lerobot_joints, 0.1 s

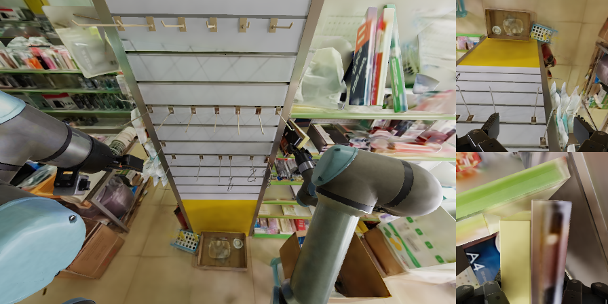R joints 64 -48 112 -244 -65 21, 734 -356 91, 100 0 1, 0 94 35, 59. L joints 73 -126 112 -104 -82 -16, 378 337 269, 48 1 -88, -2 100 0, 88. Camera 75 27 615, 74 0 -67, 0 -100 1
{"right_j1.pos": 64.2, "right_j2.pos": -48.3, "right_j3.pos": 111.8, "right_j4.pos": -244.5, "right_j5.pos": -64.6, "right_j6.pos": 21.3, "right_grip.pos": 68, "left_j1.pos": 72.6, "left_j2.pos": -126.0, "left_j3.pos": 112.3, "left_j4.pos": -104.1, "left_j5.pos": -81.7, "left_j6.pos": -15.7, "left_grip.pos": 100}

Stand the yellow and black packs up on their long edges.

{"right_j1.pos": 66.5, "right_j2.pos": -46.6, "right_j3.pos": 108.0, "right_j4.pos": -241.8, "right_j5.pos": -67.2, "right_j6.pos": 5.7, "right_grip.pos": 22, "left_j1.pos": 72.6, "left_j2.pos": -126.0, "left_j3.pos": 112.3, "left_j4.pos": -104.1, "left_j5.pos": -81.7, "left_j6.pos": -15.7, "left_grip.pos": 100}
